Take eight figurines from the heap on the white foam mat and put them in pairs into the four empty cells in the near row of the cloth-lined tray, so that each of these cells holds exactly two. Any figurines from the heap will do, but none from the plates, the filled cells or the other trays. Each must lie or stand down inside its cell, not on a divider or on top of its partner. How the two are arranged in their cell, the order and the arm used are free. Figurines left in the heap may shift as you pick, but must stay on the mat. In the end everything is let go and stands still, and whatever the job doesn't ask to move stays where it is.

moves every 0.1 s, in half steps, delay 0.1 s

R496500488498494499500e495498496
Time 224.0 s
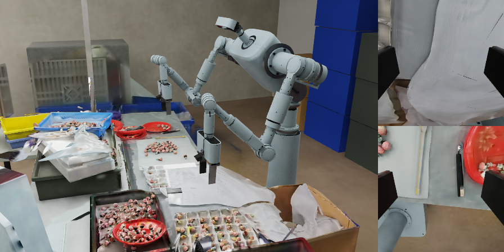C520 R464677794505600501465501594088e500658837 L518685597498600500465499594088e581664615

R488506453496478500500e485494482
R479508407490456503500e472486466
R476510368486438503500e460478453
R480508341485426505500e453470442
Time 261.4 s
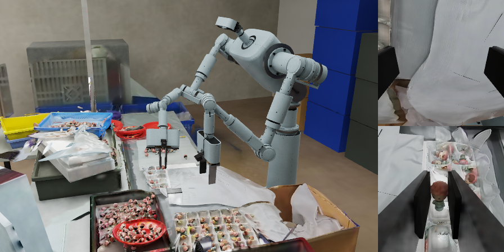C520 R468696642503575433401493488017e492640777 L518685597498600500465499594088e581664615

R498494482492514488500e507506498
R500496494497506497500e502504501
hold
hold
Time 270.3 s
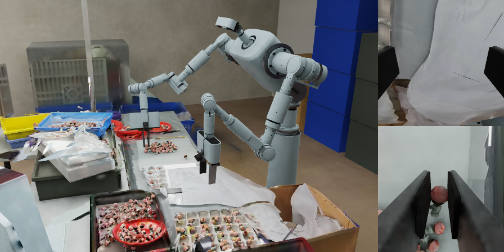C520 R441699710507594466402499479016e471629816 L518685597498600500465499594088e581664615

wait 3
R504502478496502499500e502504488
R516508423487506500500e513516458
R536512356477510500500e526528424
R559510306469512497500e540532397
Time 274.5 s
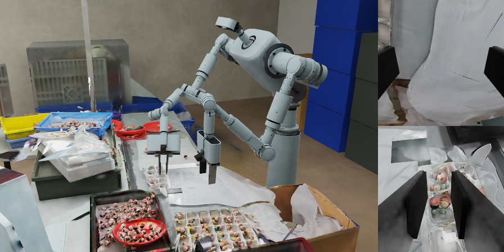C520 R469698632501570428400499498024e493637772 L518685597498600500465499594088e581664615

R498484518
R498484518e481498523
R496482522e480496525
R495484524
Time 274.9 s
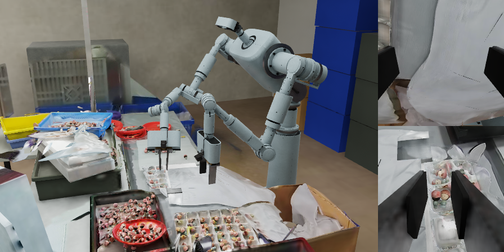C520 R469694637501570429400499498024e490638778 L518685597498600500465499594088e581664615

R497482520
R498482518
R497492509
hold
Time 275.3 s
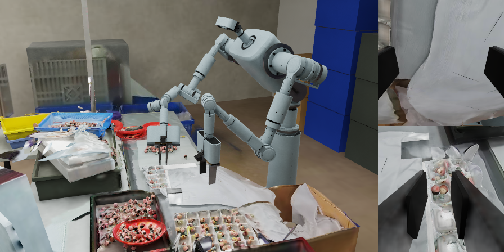C520 R468690641501570428400499497024e488638782 L518685597498600500465499594088e581664615

hold
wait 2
R503502510503498499500e498502506
R512506536506496500500e494508523
R521514570513492500500e489516547
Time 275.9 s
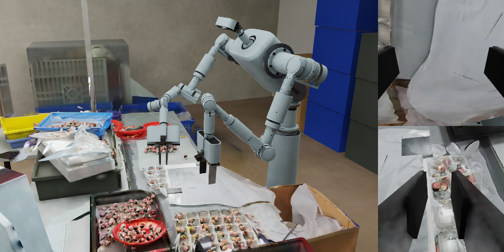C520 R469691643502571430400500496024e487639784 L518685597498600500465499594088e581664615

R531522601517490500500e486522567
R538526627521490501500e486524584
R546526651526488503500e487524593
R550524664528486506500e489520598
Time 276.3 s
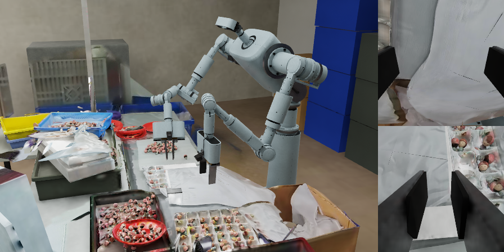C520 R477695666507581441401500488024e485643798 L518685597498600500465499594088e581664615

R552522666528488506500e493516600
R550516659526490505500e496510590
R545510638522490504500e499506578
R533506606516494504500e499502559
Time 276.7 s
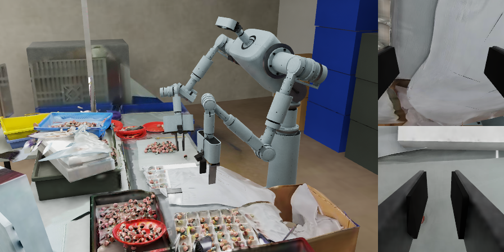C520 R489699701508591460402500479024e483646817 L518685597498600500465499594088e581664615

R517502564509498503500e499500536
R506502525e500500513
hold
hold
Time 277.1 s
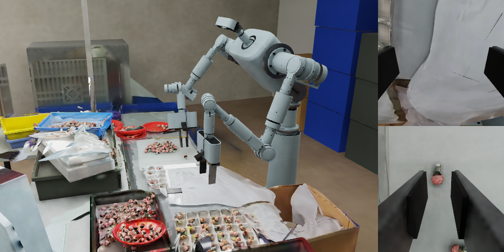C520 R492700713507594466403500477024e484647824 L518685597498600500465499594088e581664615

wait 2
R502528490500504500500e515516495
R510578474500512500500e542544486
R515586476501512498500e549548484
R510542491e524522494
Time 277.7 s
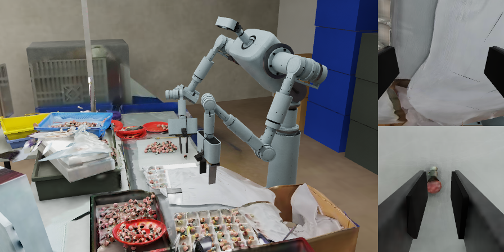C520 R493710710505594466402499483024e488651823 L518685597498600500465499594088e581664615

R505508498
hold
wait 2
R500500500500500500495
R500500500500500500495
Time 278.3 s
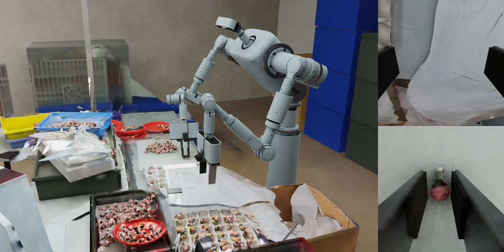C520 R494714710506594466401500484021e491654822 L518685597498600500465499594088e581664615

R500500500500500500495
R500500500500500500495
R500500500500500500495
R500500500500500500495
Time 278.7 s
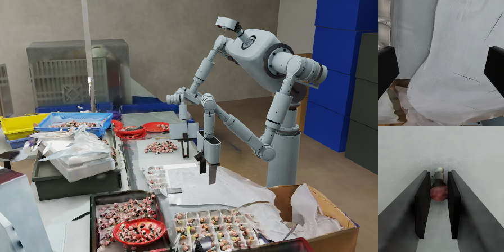C520 R494714710506594466401500484016e491654822 L518685597498600500465499594088e581664615

R500500500500500500495
R500500500500500500495
R500488500500500500507
R500476500
